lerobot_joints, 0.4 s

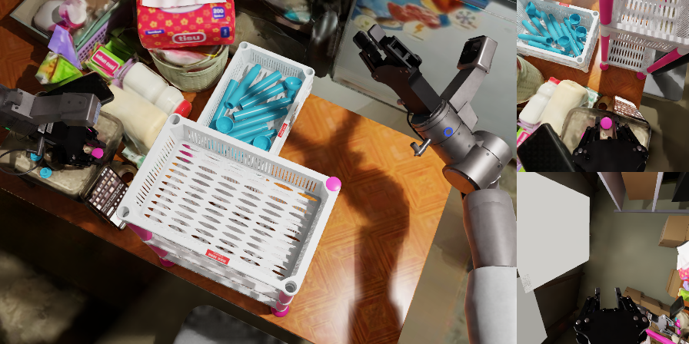R joints 64 13 -62 -38 130 49 46, 603 51 441, 19 85 49, 19 45 -87, 29. L joints 0 99 24 -89 -42 -1 -63, 353 433 172, 16 -47 -87, -95 -33 0, 25. Camera 172 17 1018, 30 14 -94, 43 -90 0
{"right_j1.pos": 64.2, "right_j2.pos": 12.9, "right_j3.pos": -61.6, "right_j4.pos": -38.1, "right_j5.pos": 129.8, "right_j6.pos": 49.0, "right_j7.pos": 45.9, "right_grip.pos": 41, "left_j1.pos": 0.0, "left_j2.pos": 99.1, "left_j3.pos": 24.0, "left_j4.pos": -89.1, "left_j5.pos": -42.1, "left_j6.pos": -0.9, "left_j7.pos": -62.6, "left_grip.pos": 36}

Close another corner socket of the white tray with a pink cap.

{"right_j1.pos": 64.2, "right_j2.pos": 12.9, "right_j3.pos": -61.6, "right_j4.pos": -38.1, "right_j5.pos": 129.8, "right_j6.pos": 49.0, "right_j7.pos": 45.9, "right_grip.pos": 42, "left_j1.pos": 0.1, "left_j2.pos": 99.2, "left_j3.pos": 23.6, "left_j4.pos": -89.2, "left_j5.pos": -42.1, "left_j6.pos": -0.8, "left_j7.pos": -62.6, "left_grip.pos": 0}
